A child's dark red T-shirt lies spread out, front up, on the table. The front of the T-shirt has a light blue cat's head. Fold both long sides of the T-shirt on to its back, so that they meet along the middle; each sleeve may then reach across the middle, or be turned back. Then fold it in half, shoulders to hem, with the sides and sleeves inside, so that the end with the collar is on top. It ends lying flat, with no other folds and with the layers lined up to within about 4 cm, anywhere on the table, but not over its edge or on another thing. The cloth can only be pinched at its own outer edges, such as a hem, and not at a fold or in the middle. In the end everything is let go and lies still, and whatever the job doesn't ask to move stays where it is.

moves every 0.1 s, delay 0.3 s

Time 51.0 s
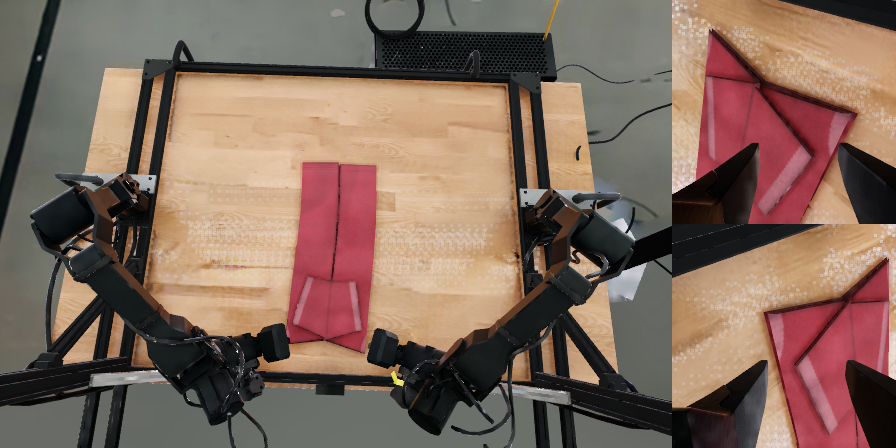C576 R521714241437575517432435535039 L474713243563576513429564471039

R500499500463542507500 L500500500464458493500
R500500500464542507500 L500500500464458494500
R500501500464542507500 L500500500463458494500
R500501500478525505500 L500500500478475496500
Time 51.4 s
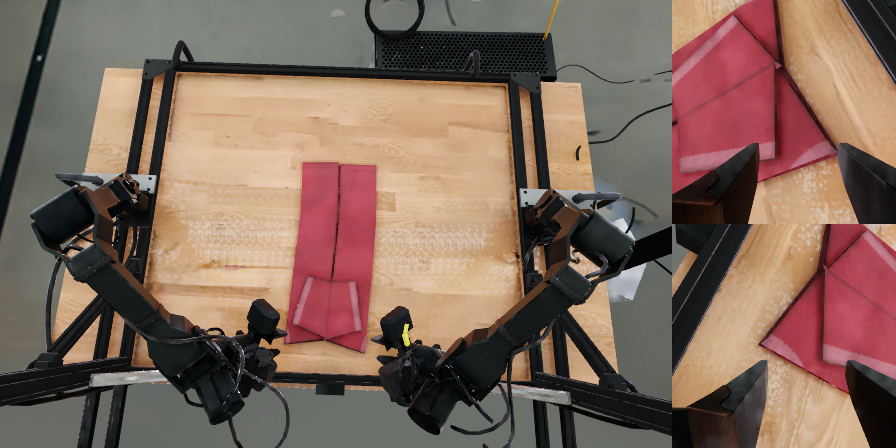C576 R521714241437576517478462590039 L475713243563577513470539413039

R500501500493508502500 L500500500493492499500
hold
hold
hold
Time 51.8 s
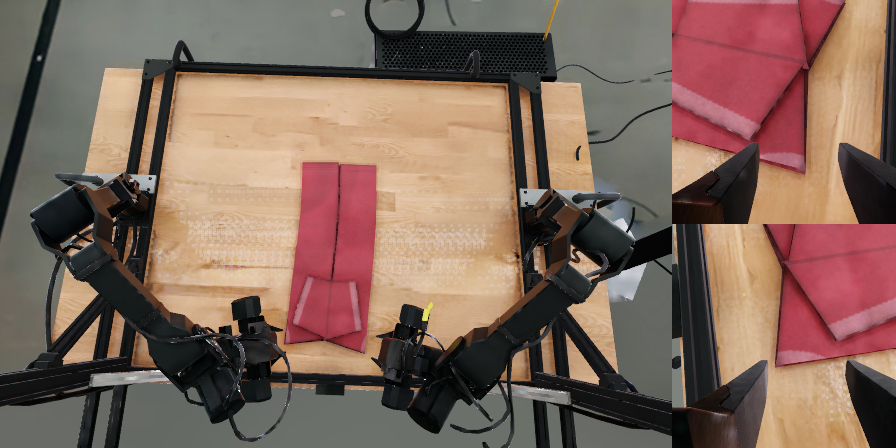C576 R521715240437576516524499597039 L474713244563577512516502401039

hold
hold
hold
hold
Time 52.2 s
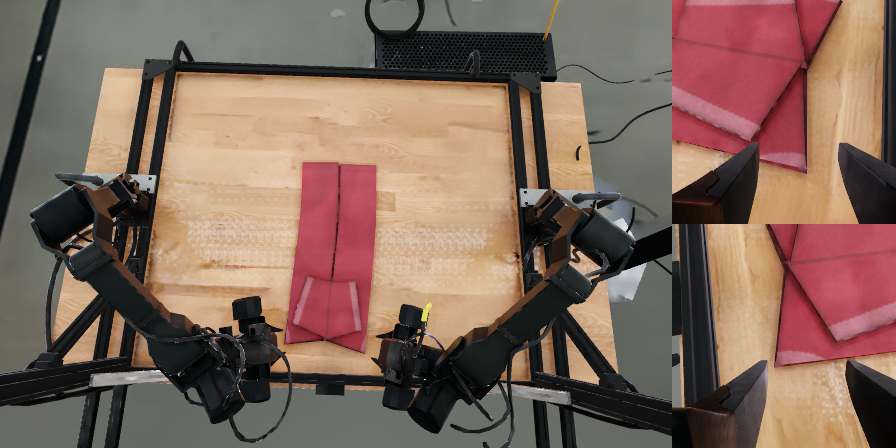C576 R521715240437576516523498597039 L474713244563577512515503401039

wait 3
R495503500 L503504500
R491507500500501500500 L506507501500501500500
R488508500 L508508501
R488508500500502500500 L507509501500502500500
R487508500 L507508500
R488509501 L507508501500502500500
R492505500 L505505501
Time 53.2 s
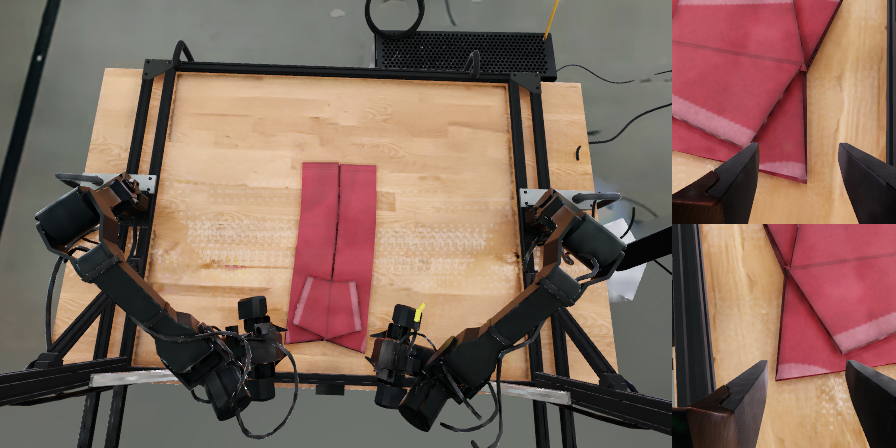C576 R518717241437576517524498597039 L477715244563577511514503401039

R493504500500501500500 L504506500
R492505500 L504505500500501500500
R491506499 L505506501
R492506500500501500500 L505506501
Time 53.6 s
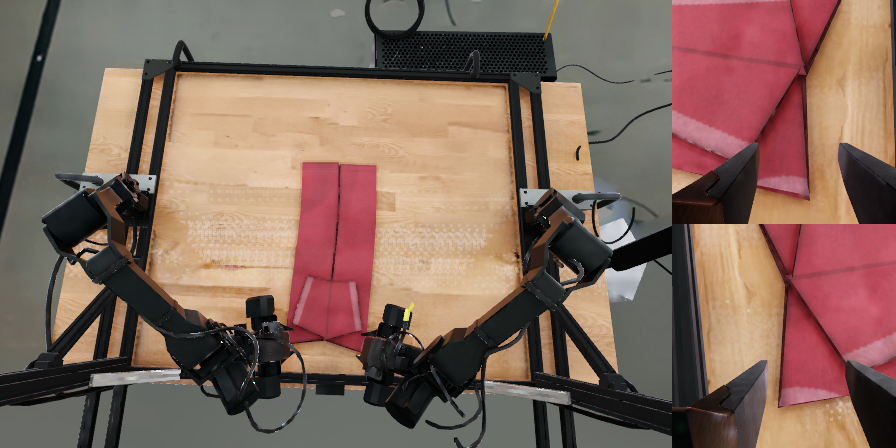C576 R514720241438576518526498597039 L479718244563577510511503401039

R492504500 L504506501500501500500
R493504500 L504505500
R494503499500501500500 L503504501501502500500
R495503500 L503504501
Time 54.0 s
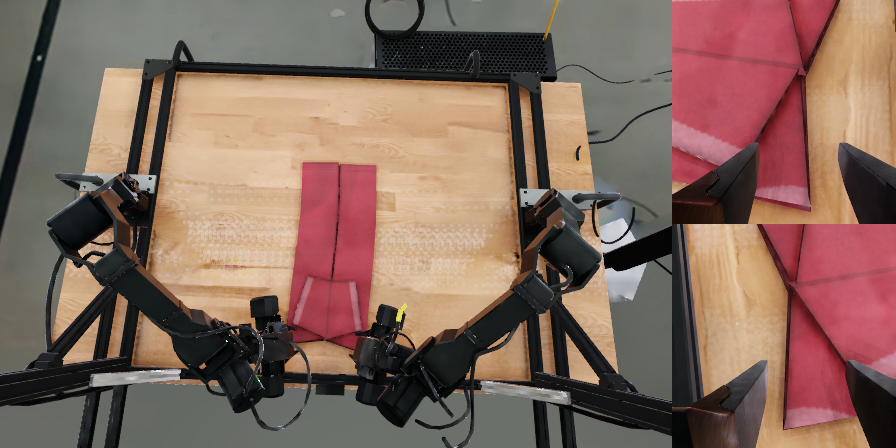C576 R510722241438576519527498596039 L481720244563577509510503401039

R495503499 L503503500
R495503500 L502504500
R496503500 L502503500
R496502500 L502503501
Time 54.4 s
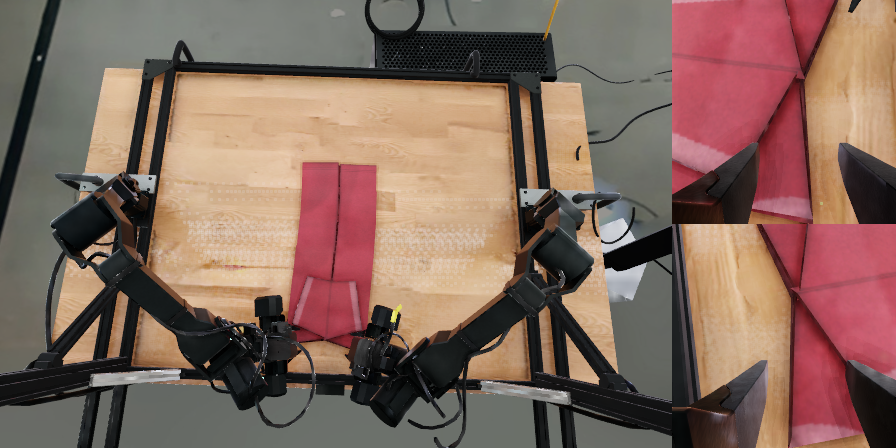C576 R508724241438576520528498596039 L482722244563577508508503400039

R497501500 L502502500500501500500
R499502499 L501502500
R500503499 L500504500
R500505500 L499506501
